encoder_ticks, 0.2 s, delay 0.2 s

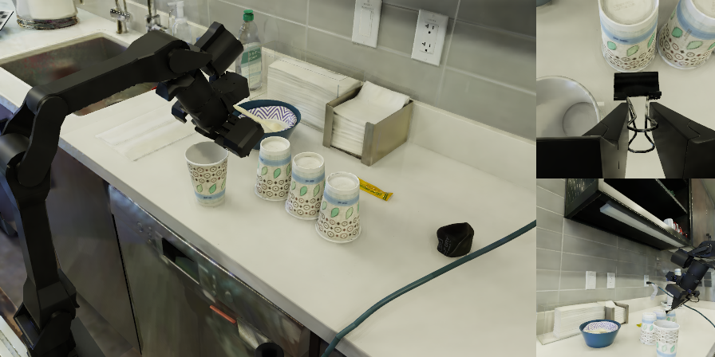R joints 2 95 102 -65 -4 -2, 403 24 166, 51 7 -86, 9 -100 -4, 11. Camera -76 -648 659, 53 63 -57, 76 -64 0
2068,3131,3203,1304,2008,2030,11

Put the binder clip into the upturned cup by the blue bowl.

2206,3267,3439,1087,2048,2050,5
